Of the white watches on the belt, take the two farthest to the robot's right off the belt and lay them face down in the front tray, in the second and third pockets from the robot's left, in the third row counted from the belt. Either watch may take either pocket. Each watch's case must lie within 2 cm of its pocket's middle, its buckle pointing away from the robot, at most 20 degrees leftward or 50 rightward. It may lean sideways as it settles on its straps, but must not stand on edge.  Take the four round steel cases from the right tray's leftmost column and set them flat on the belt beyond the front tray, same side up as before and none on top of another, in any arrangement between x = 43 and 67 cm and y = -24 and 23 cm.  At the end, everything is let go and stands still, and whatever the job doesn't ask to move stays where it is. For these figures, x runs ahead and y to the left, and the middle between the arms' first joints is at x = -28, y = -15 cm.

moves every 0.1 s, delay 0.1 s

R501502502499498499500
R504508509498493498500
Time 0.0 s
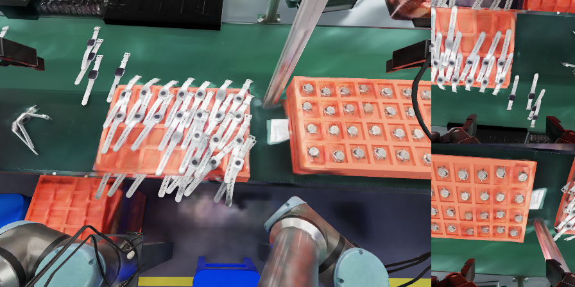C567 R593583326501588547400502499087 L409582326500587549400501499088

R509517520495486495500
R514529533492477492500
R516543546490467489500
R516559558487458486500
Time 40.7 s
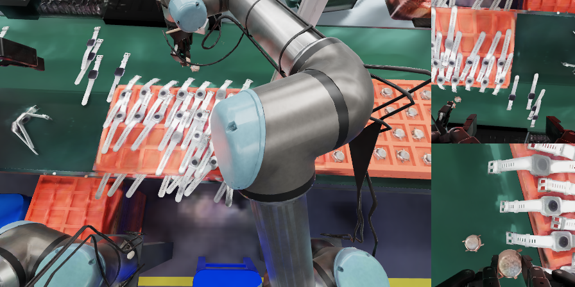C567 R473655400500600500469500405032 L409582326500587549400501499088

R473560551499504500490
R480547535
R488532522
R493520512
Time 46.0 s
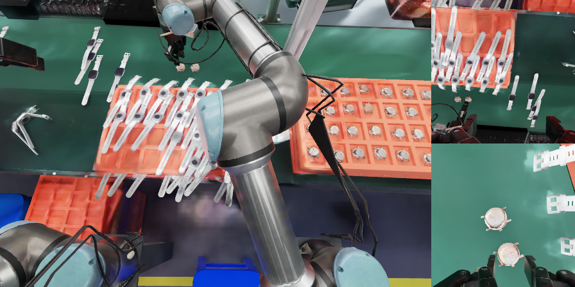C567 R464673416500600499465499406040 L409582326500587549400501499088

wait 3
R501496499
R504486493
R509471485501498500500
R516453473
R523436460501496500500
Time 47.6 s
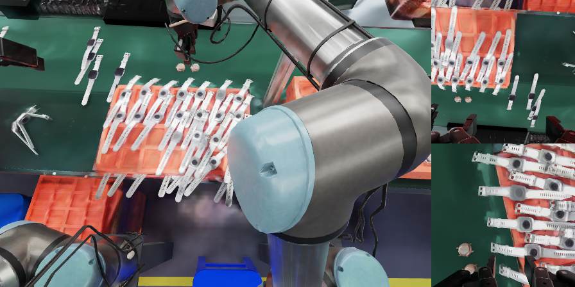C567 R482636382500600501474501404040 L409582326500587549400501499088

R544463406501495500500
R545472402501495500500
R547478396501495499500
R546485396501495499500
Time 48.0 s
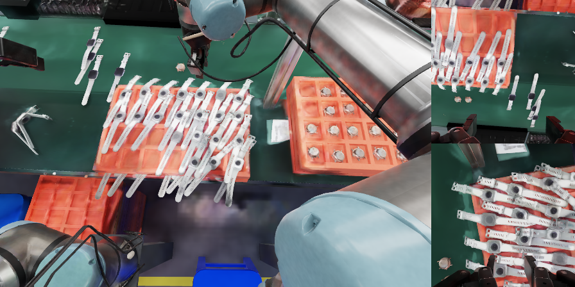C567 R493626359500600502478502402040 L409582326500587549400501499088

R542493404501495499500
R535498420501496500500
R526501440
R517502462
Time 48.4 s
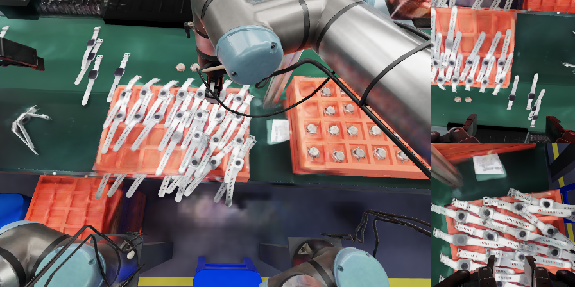C567 R503623336501600502482503402040 L409582326500587549400501499088

R510502478
R505501489
R503500495
R501500498
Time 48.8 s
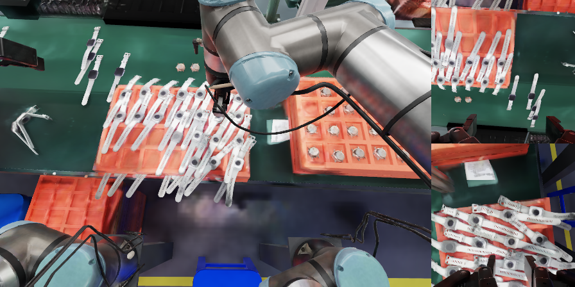C567 R506624329500600503483503402040 L409582326500587549400501499088

hold
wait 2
R505503503
R519510510500499500500
R541520519500498500500
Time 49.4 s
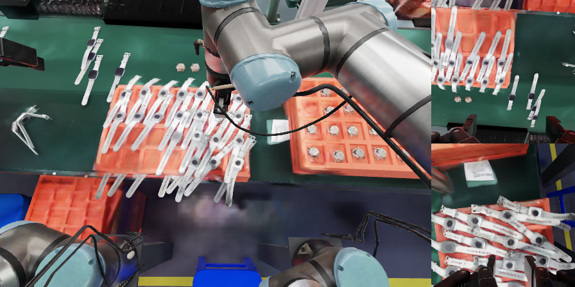C567 R507624329500600503483503402040 L409582326500587549400501499088

R566533528500496500500
R592544533500495500500
R613554532500494500500
R593544523500495500500
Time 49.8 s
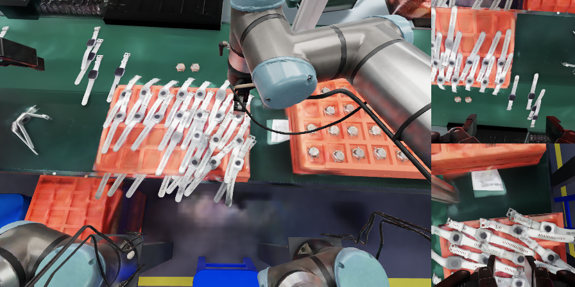C567 R521631335500600503486503401040 L409582326500587549400501499088

R603548516501495500500
R609551507501495500500
R618555499501494500500
R594544496501495500500
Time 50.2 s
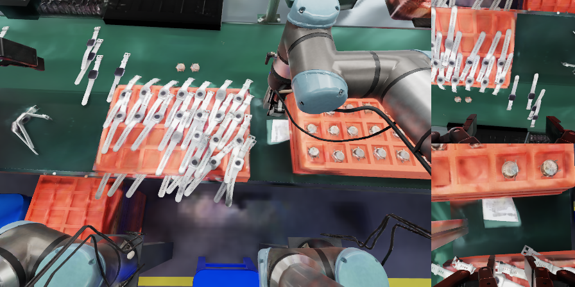C567 R546643340500600503490503401040 L409582326500587549400501499088

R591543489501495499500
R582540484501495499500
R574536481501496499500
R559529483501497499500
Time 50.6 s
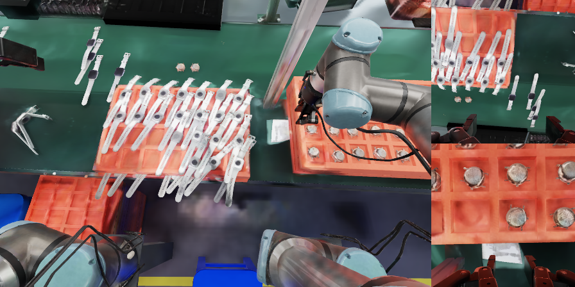C567 R569653338500600504494504400040 L409582326500587549400501499088

R540520487
R523512492
R512506495
R505503498
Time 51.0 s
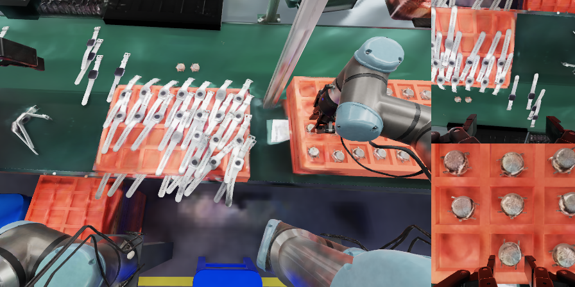C567 R580659335500600505496505400040 L409582326500587549400501499088

R502501499
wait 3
R500505500
R499509501
R499512501
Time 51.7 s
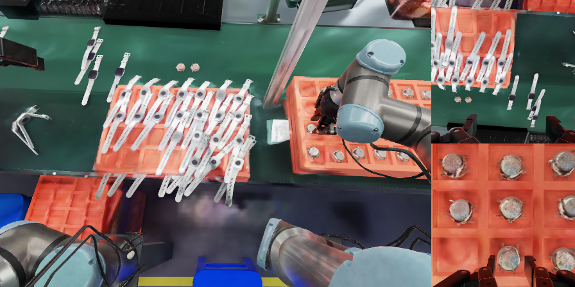C567 R581660335501600505496505400040 L409582326500587549400501499088

R499514501
R499513500
R499511500
R499509500
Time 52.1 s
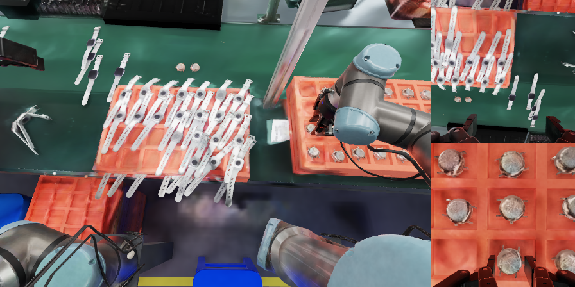C567 R581663335501600505496505400040 L409582326500587549400501499088

R499507500
R499505500
R499504500
R499504499
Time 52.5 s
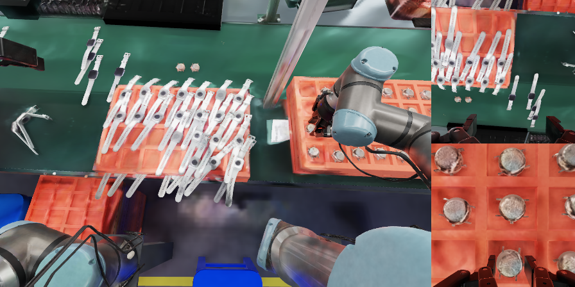C567 R581664335501600505496505400040 L409582326500587549400501499088

R499504499
R499503499
R499502499
R499501499499500501470
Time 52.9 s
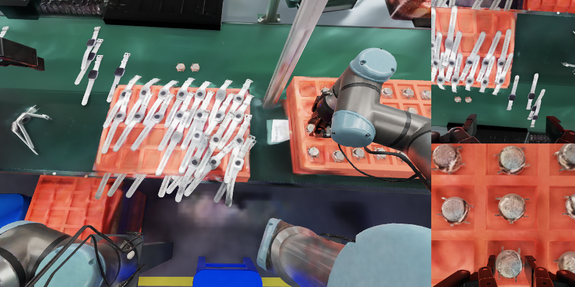C567 R581665335501600505496505400040 L409582326500587549400501499088

R499501500499500501470
R500501500499500501470
hold
R501497501500500500475
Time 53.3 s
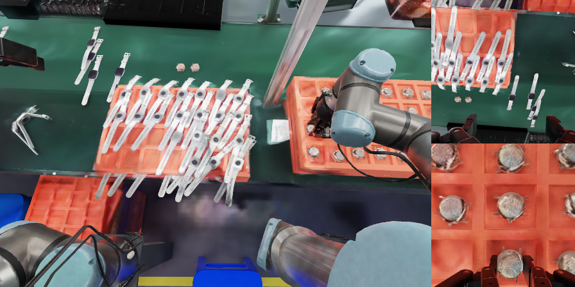C567 R581665334500600504496504400035 L409582326500587549400501499088

R501495501500500500475
R500491500500500500475
R500487500
R500482500
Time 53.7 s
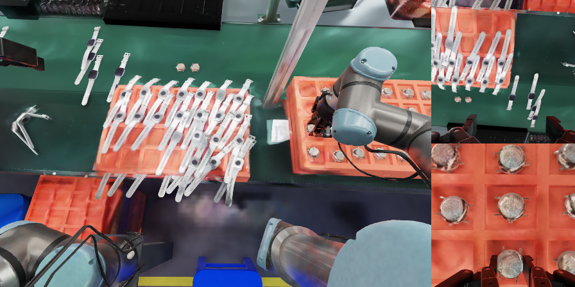C567 R581665335500600504496504400035 L409582326500587549400501499088

R500479500
R500476500
R500479500
R501484500
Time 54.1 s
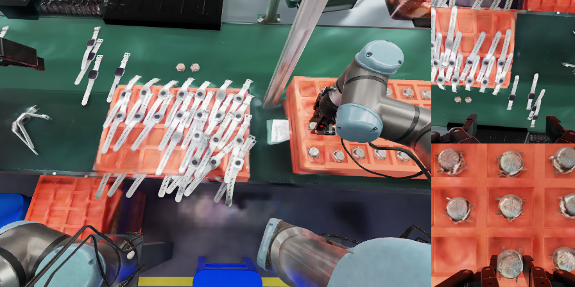C567 R581660334499600504496504400035 L409582326500587549400501499088

R501490500
R501494500
R500497500
R500498500
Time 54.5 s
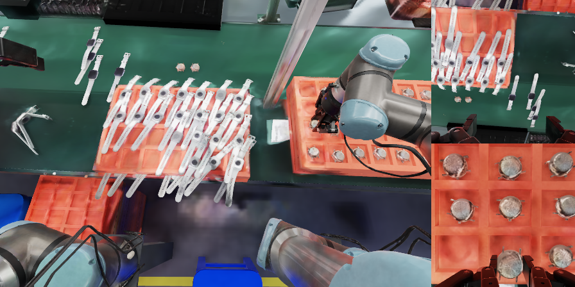C567 R581658334499600504496504400035 L409582326500587549400501499088

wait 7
R496498502
R484492508
R466483515500502500490
R443472522500503500490
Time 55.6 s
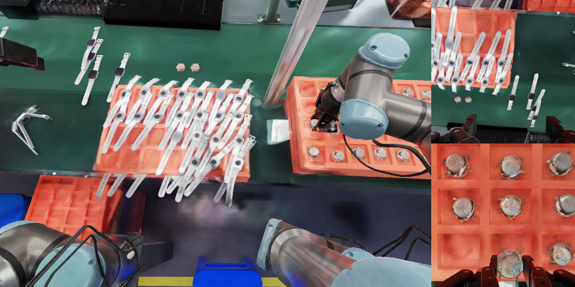C567 R580656335500600504496504400035 L409582326500587549400501499088

R420462526500505500490
R397453526500506501490
R379446521500507501490
R402457513499505501490
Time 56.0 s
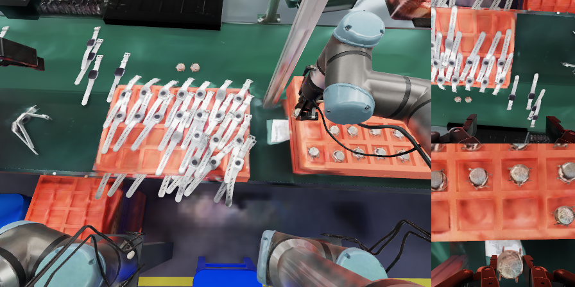C567 R563648341500600505493505400035 L409582326500587549400501499088

R394455505499505501490
R390454496499505501490
R383451487499506501490
R408462487500505500490
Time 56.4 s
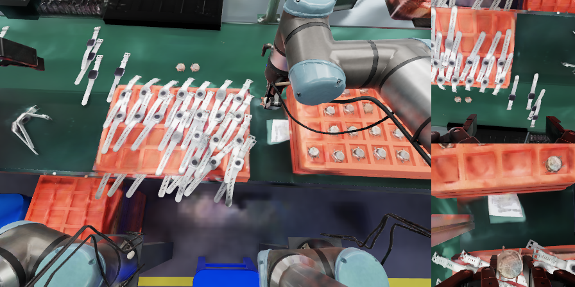C567 R536637343499600504488504401035 L409582326500587549400501499088

R413464482500504500490
R426469480500504500490
R440475482
R458483486
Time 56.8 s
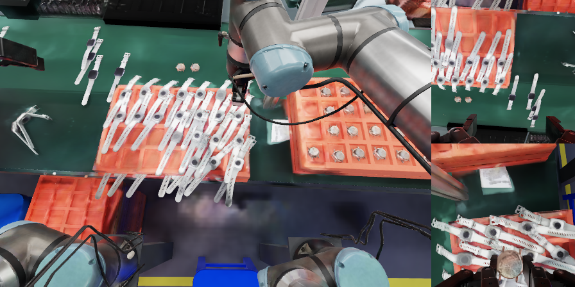C567 R515627339499600504484504401035 L409582326500587549400501499088

R474490491
R487495495
R494498498
R497499499
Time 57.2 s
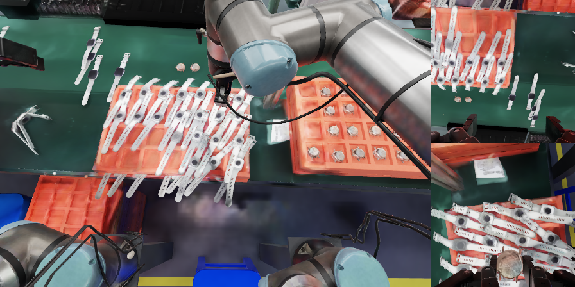C567 R507624336499600504483504402035 L409582326500587549400501499088

hold
hold
hold
hold
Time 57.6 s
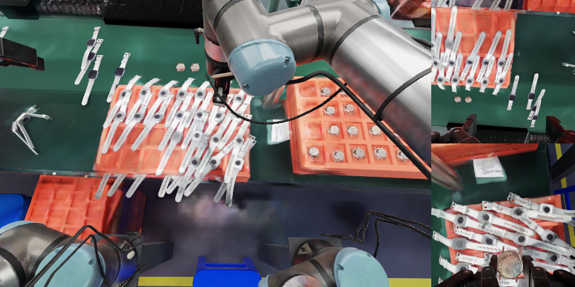C567 R506624336499600504483504402035 L409582326500587549400501499088

hold
R499500504
R494499514
R487498529500501501490
R477498548500502501490
R466500566500503501490
R455504582500504501490
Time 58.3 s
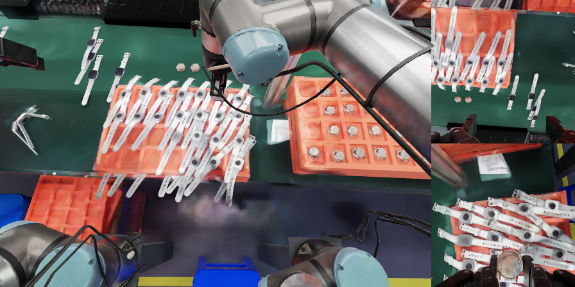C567 R503623342499600504482504402035 L409582326500587549400501499088

R446511596500505501490
R438521606500506501490
R432533612500506501490
R446530586500505500490
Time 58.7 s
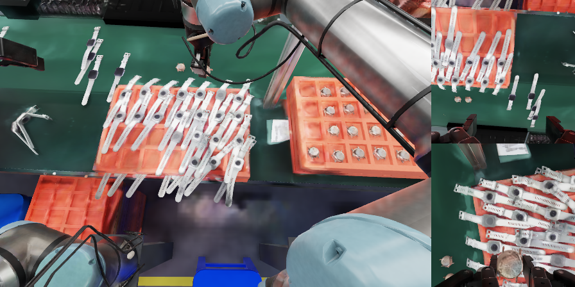C567 R491625364498600504478504402035 L409582326500587549400501499088

R444540586500505500490
R441551584500505501490
R437564587500506501490
R434576585499506501490
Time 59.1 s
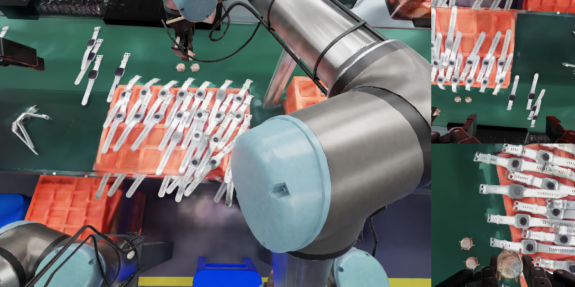C567 R477634386498600504474504403035 L409582326500587549400501499088

R448562563499505501490
R450566556499505501490
R454568548500504501490
R455571544500504500490
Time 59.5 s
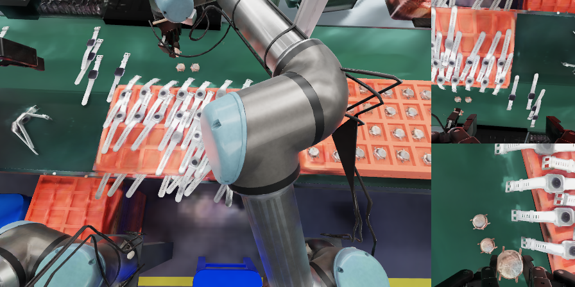C567 R463650404498600504470503405035 L409582326500587549400501499088

R459570538500504500490
R466562529500504500490
R475548520
R484532512
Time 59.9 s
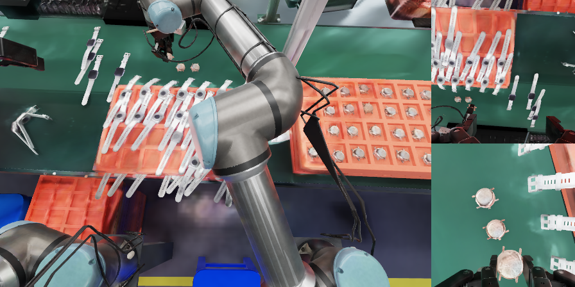C567 R453666413498600504467503406035 L409582326500587549400501499088

R490519506
R495510503
R497505501
R498503500
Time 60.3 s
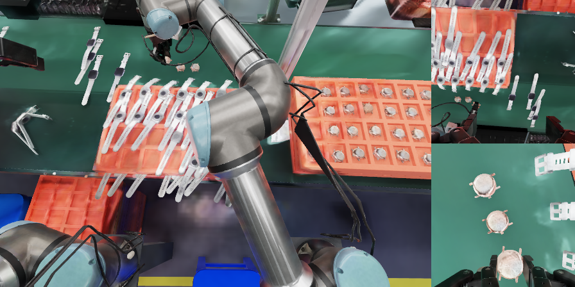C567 R450672416498600504465503406035 L409582326500587549400501499088

hold
hold
hold
hold
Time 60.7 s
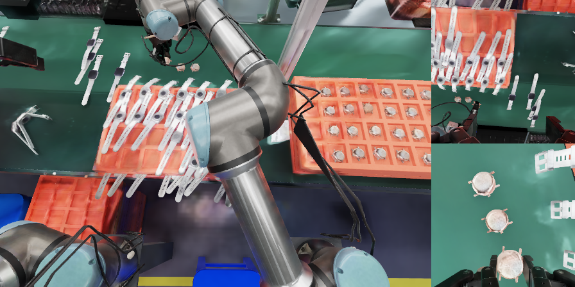C567 R450673416498600504465503406035 L409582326500587549400501499088

hold
R501505500
R501511500
R501516500
R501519500
R501516500
R501515500
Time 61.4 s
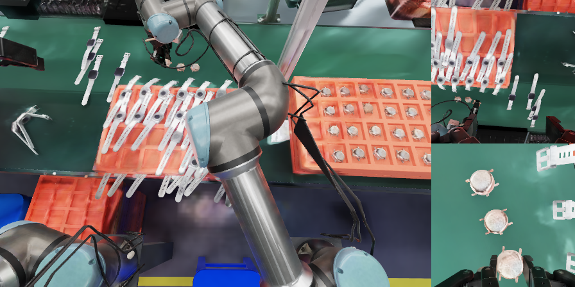C567 R450676415498600504465503406035 L409582326500587549400501499088

R500514500
R500512501
R500510501
R500508501
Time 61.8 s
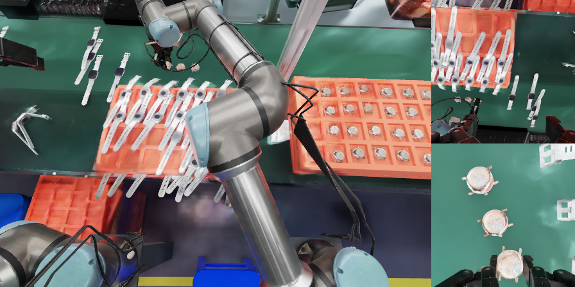C567 R450679415498600504465503406035 L409582326500587549400501499088

R501506500
R501504500500500500514
R501503500500500500505
R501501500500500500505
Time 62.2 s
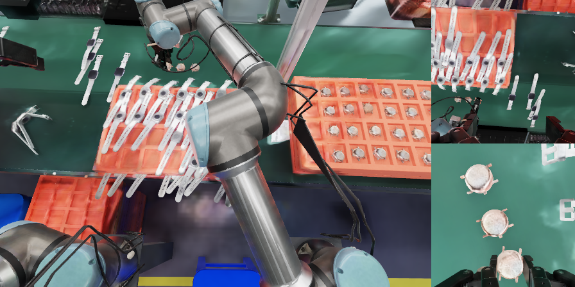C567 R450681415498600504465503406035 L409582326500587549400501499088

R500500500500500500505
R500494500
R500488501
R500482500
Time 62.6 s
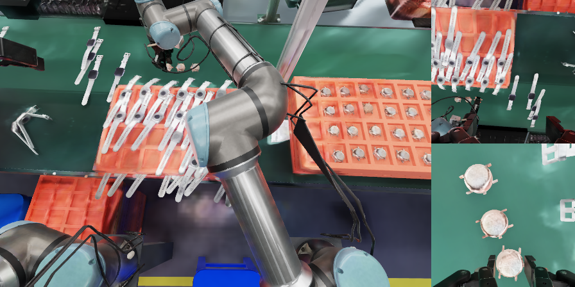C567 R450681415498600504465503406040 L409582326500587549400501499088

R500477501
R500474501
R500472501
R500478501
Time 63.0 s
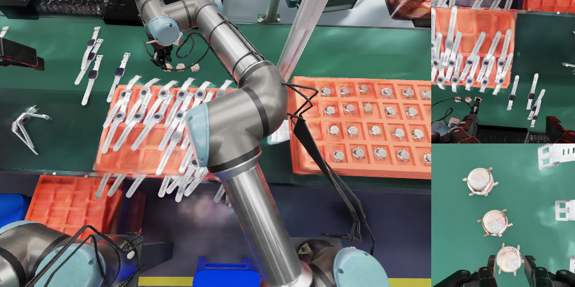C567 R450677415498600503465502406040 L409582326500587549400501499088

R500483501
R500489501
R500492501
R500494501
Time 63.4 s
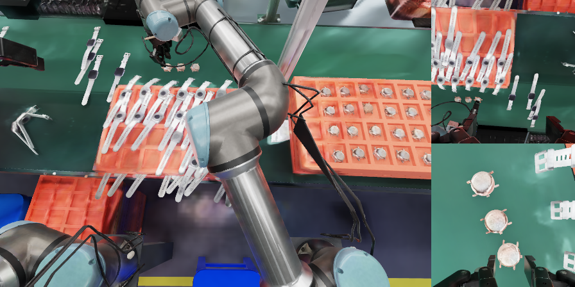C567 R450674415498600503465502406040 L409582326500587549400501499088

R500495501
R500496500
R500497500
hold
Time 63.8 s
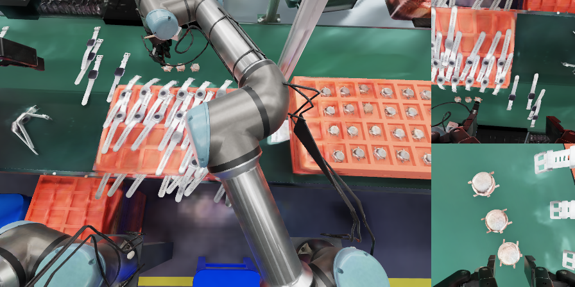C567 R450673415498600504465503406040 L409582326500587549400501499088

hold
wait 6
R502497499
R507486495500499500500
R515470488
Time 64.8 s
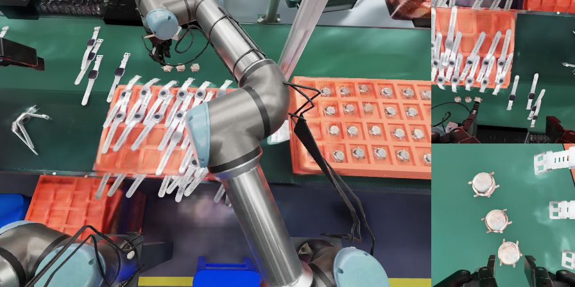C567 R450672415498600504465503406040 L409582326500587549400501499088

R525451479500497500500
R536435467500496500500
R546422453500495500500
R556414439500494499500
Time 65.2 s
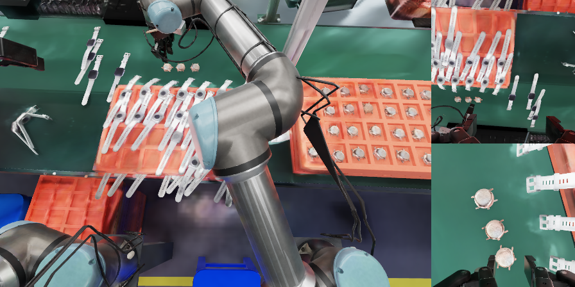C567 R455662411498600504467503406040 L409582326500587549400501499088

R564412424500494499500
R551433437500495499500
R555437427500495499500
R558443419501494499500
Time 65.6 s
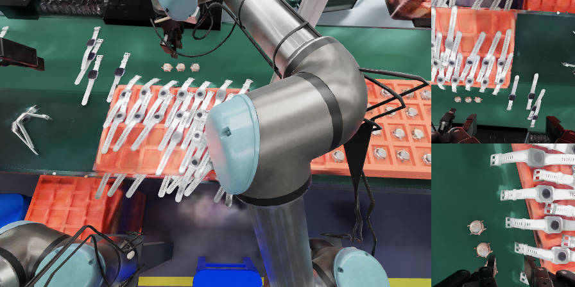C567 R469642396498600504471503404040 L409582326500587549400501499088

R563447407501494499500
R565453399501494499500
R550467420500495500500
R547476422500496500500
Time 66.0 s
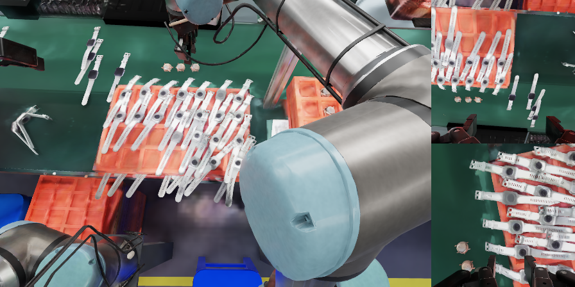C567 R483629376499600504476504403040 L409582326500587549400501499088

R542484428500496500500
R537489434500497500500
R529492447
R519496464
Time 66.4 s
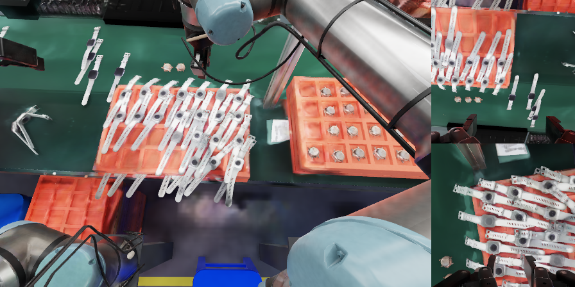C567 R494624358499600504479504402040 L409582326500587549400501499088

R511498478
R506499489
R503500494
R501500498
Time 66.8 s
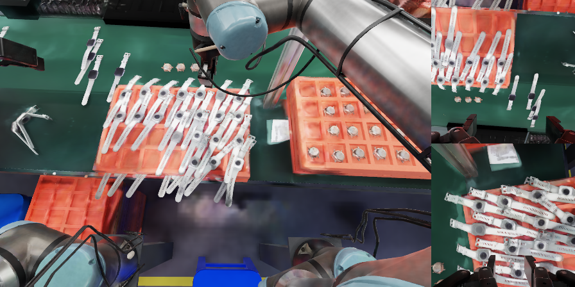C567 R498623351499600504480504402040 L409582326500587549400501499088

hold
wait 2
R506501500
R523505501500498500500
R548510500
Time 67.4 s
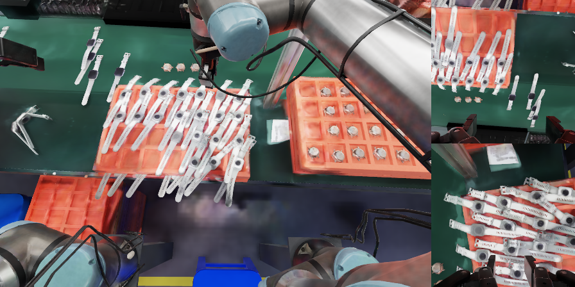C567 R498624351499600504480504402040 L409582326500587549400501499088

R576518498500496499500
R603526491500495499500
R624535481500494499500
R601529482500495499500
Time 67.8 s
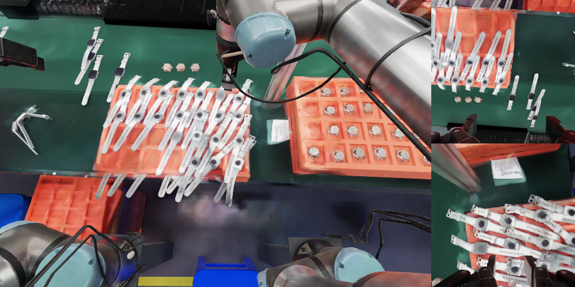C567 R515627351499600504483504402040 L409582326500587549400501499088

R608535471500495499500
R611542459500495499500
R588535464500496500500
R592542452500495500500
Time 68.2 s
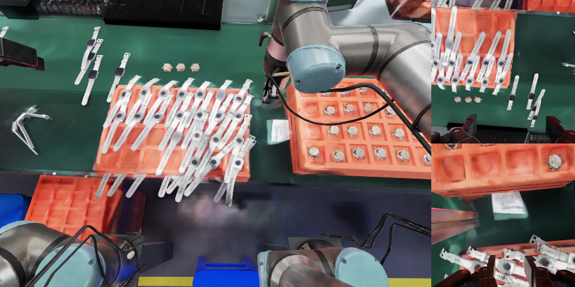C567 R542636345500600504487504401040 L409582326500587549400501499088

R589547443500495499500
R588553433501494499500
R581556428501494499500
R568554430501494499500
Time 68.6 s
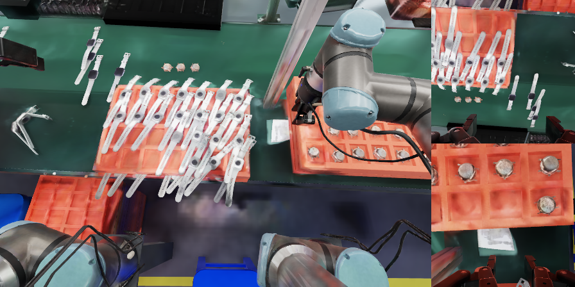C567 R564646332500600504492504400040 L409582326500587549400501499088

R552548438500495499500
R536537453500496499500
R522524469
R512514482
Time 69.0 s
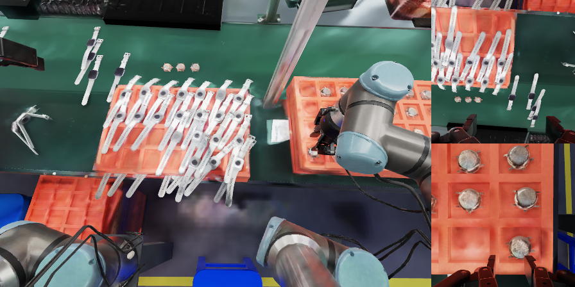C567 R578658318500600505496505400040 L409582326500587549400501499088

R506507491
R503504496
R501502498
hold
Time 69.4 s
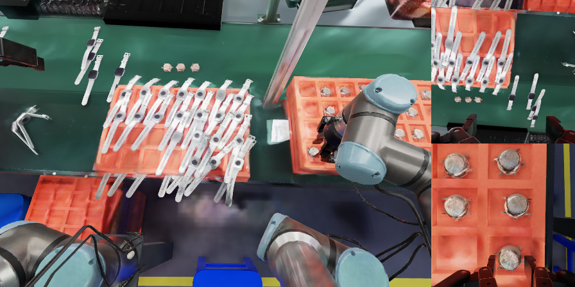C567 R580660314501600505497505400040 L409582326500587549400501499088

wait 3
R499504501
R499509501
R499512501
R499514501
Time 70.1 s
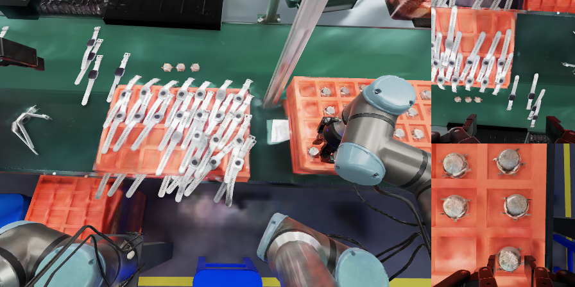C567 R580661314501600505497505400040 L409582326500587549400501499088

R499512501
R499511501
R499508500
R499507500
